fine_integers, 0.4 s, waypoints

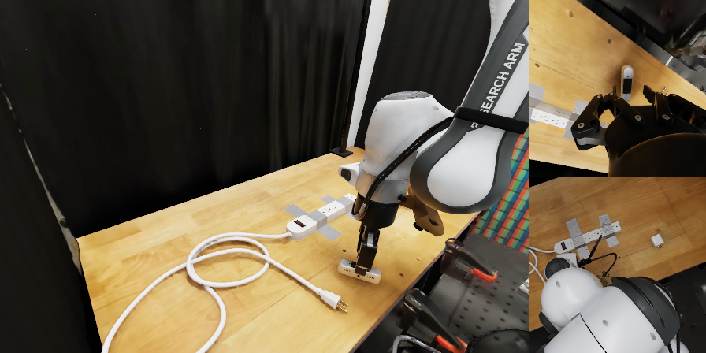R 331 102 46, 0 0 -100, -48 88 0, 63. Camera 146 543 460, 68 -58 -45, -64 -77 3
33120,10157,4635,-7783,30417,-29,6284

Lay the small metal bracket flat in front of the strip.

33210,9892,1571,-7767,30465,-49,6319
